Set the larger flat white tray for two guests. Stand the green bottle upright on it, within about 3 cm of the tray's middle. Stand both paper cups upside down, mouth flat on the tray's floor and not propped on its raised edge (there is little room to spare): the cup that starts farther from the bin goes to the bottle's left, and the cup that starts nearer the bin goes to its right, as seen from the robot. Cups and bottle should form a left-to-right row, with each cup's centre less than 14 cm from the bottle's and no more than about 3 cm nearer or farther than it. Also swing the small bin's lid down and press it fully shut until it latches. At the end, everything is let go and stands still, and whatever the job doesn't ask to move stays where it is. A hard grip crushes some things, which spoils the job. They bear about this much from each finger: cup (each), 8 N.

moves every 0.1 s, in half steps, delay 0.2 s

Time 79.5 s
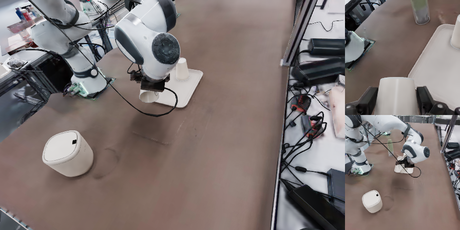C548 R460618407467570563594529518057e399511422

R543512564537508499500
R538512557535508498500
R540514561537508497500e530542468
R541516565539510497500e529544466
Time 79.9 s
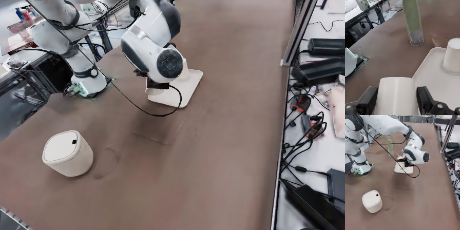C548 R465618419470558576595523520057e401514419

R534518557533510498500
R534528563535510498500
R534532571539510497500
R526530557533508498500
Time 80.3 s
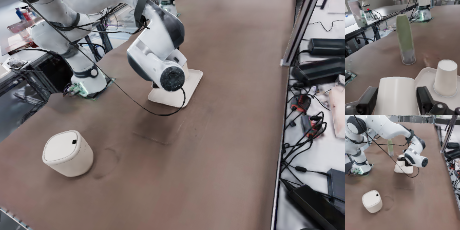C548 R470617430477544587597515519057e403518416

R523546554537510499500
R521556548539512497500
R517554537533512498500
R511562522529510499500
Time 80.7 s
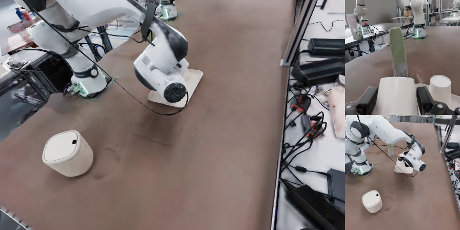C548 R474619440482529594598507517057e406523412

R509562508521510502500
R508560500517508501500
R511556495515508502500
R512552492511506503500
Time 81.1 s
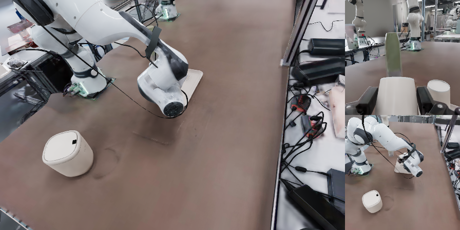C548 R475625444486515598599502514057e408530407

R512548492509506503500
R513546494509506503500
R511544495509504503500
R509544495509504503500
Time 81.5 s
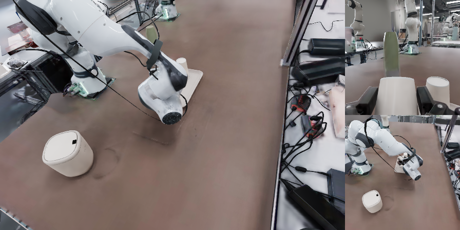C548 R475629444488510599599499512057e409535404

R509544495507504504500e500554466
R507536496506504505500e498548471
R506532494504502505500
R504532493500502506500
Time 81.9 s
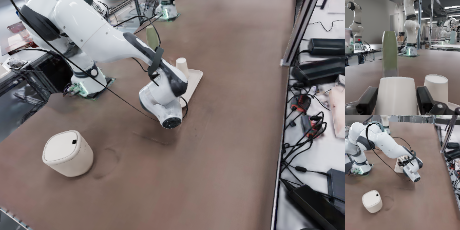C548 R476632444490506599599497510057e410539402

R502532493498500507500
R501534496499498509500
R501534496499498509500
R499532496499498509500
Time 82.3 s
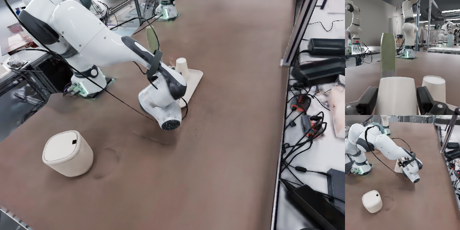C548 R476632444492505600600496508057e409540400

R499524498498498507500
R499514498
R499504498
hold
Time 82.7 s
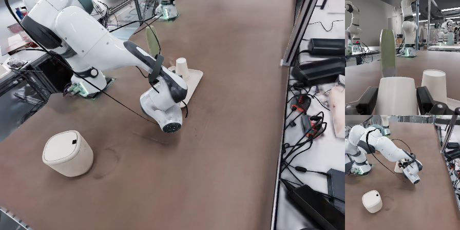C548 R476636444491505600600499509057e409543399

R498494499
R496494499
R496494501
R494496502
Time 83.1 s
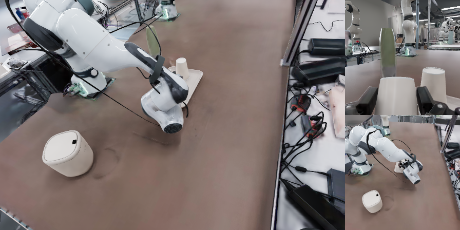C548 R477636443491505599600500509057e410544398

R495506504
R494516506
R494524508
R495534512
R497534505
R499532496e497530484
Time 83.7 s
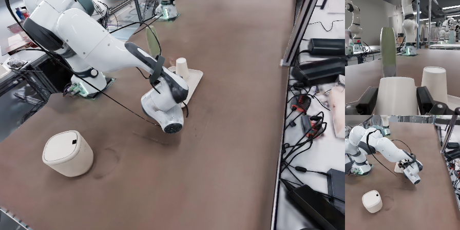C548 R476637443490506599600500510057e410545398

R500524485e495530483
R503520476
R505522469
R507522469
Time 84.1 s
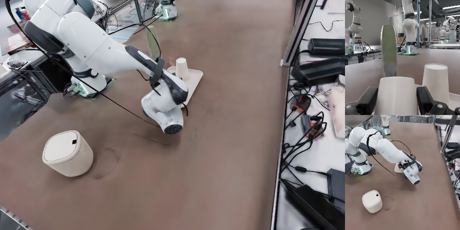C548 R476639443490506599599500510057e409546397

R505524469
R506524471
R506524479
R504526480
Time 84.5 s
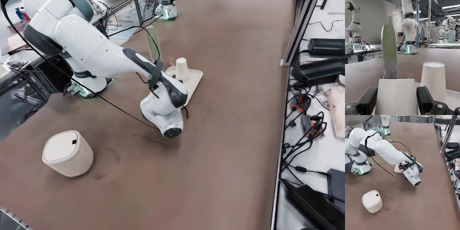C548 R476639439491506599600500509057e408548396

R505526482e499538484
R505526482e497538484
R505528482
R505528482
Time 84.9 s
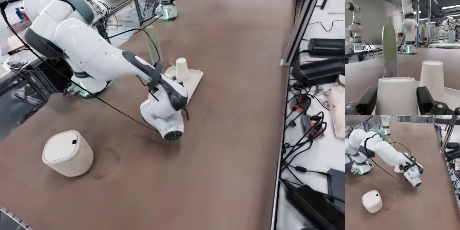C548 R476640437490506599600500510057e408550395

R505528484
R505526490
R505526494
R504524499
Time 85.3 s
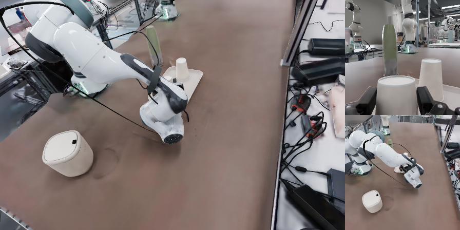C548 R477640434491506599600500509057e407552394

R502522501
R503522503
R503522503
R503522503
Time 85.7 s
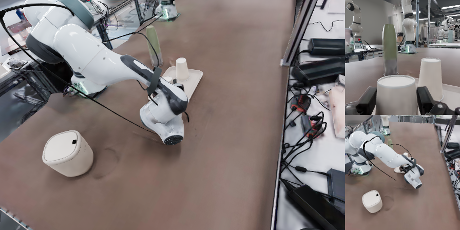C548 R477641433491506599600500509057e407553393

R503522503
R503522503
R503522503
R502522506
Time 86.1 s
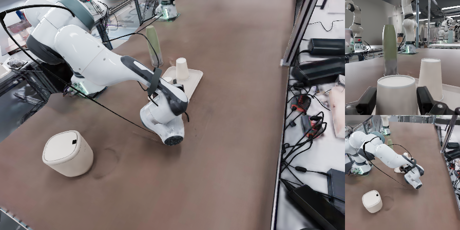C548 R477641433491505599600500509057e407553393

R501506504
R501492502
R500488513
R501486523
R499496523
R498506521
R495512516
R496514507
R496516501
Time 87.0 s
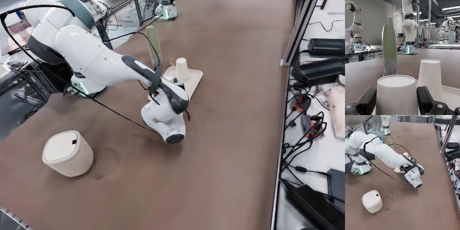C548 R477641435490505599600500510057e408553393

R496516499
R498518494
R496520489
R496520489
R497518490
R498516494
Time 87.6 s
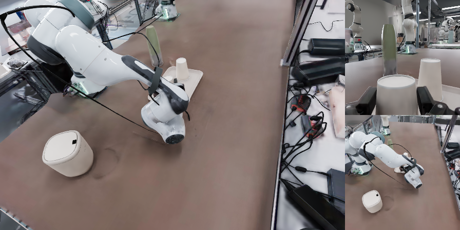C548 R477641434491505599600500510057e407553393

R497516497
R498514501
R497514503
R497512503e499510496
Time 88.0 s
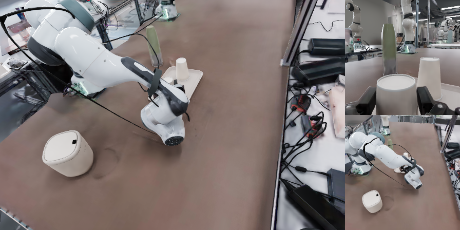C548 R477642433491505599600500509057e407554393

R497512503
R497512503
R498506501500500500506
R500498500500500500506
R500486500500500500506
R502470501
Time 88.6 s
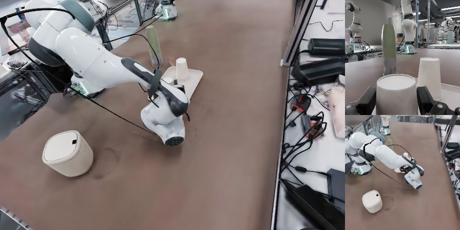C548 R477642433491505599600500509060e407555393

R504430501
R504394501
R501402502
R497422505
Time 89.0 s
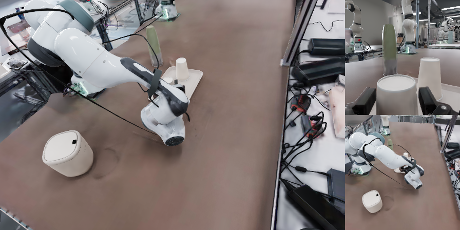C548 R478640433490505599600500510063e407554393

R495448510
R493464517
R495470516505504503500
R496474514
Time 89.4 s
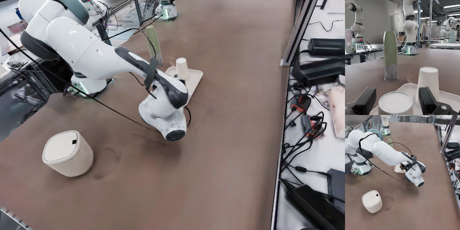C548 R478632431489507599599499511063e405549393

R499480509
R499488504
R502494501
hold
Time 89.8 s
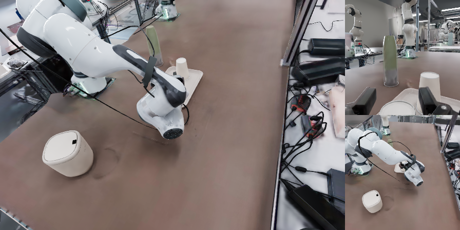C548 R477629433491504599600500509063e404546394

R504504499
R504506499
R504506499
R504506499
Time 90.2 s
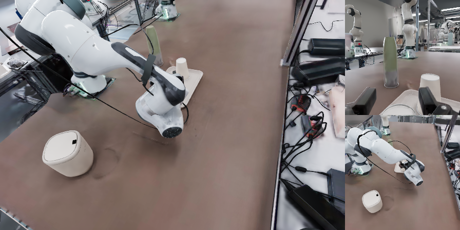C548 R477628433491505599600500509063e404545394

R504506499
R504504499
R502504499
hold
R498466513488500502500
R496430526474500504500
R486418550461500503500
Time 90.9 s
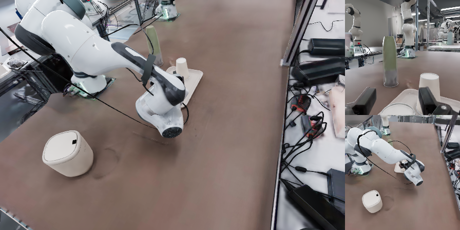C548 R477628433491505599600500509063e403543395

R471418569449500505500
R462438566454500506500
R454456575452502506500
R452468577452504506500
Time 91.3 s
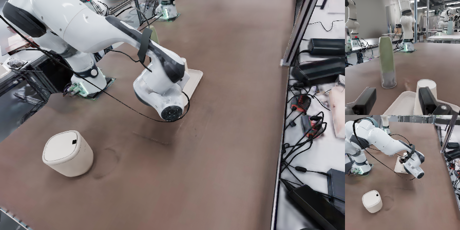C548 R479619439491519598600503508063e401530402

R459480565460504506500
R461478570457504505500
R462476574453504504500
R469478562459504502500
